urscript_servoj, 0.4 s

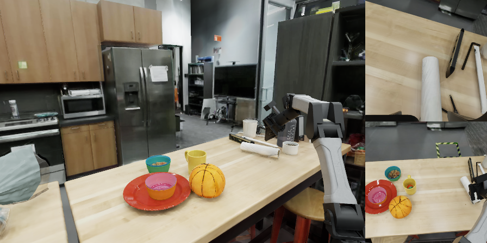R joints -44 127 129 -56 -37 -50, 434 -319 122, 75 10 -65, 24 -96 13, 74. Camera -127 638 458, 79 -57 -23, -59 -81 -2
servoj([-0.7731, 2.2220, 2.2461, -0.9759, -0.6410, -0.8680])
rq_move(0)

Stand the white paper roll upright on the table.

servoj([-0.8088, 2.3262, 2.3350, -1.0331, -0.6687, -0.9147])
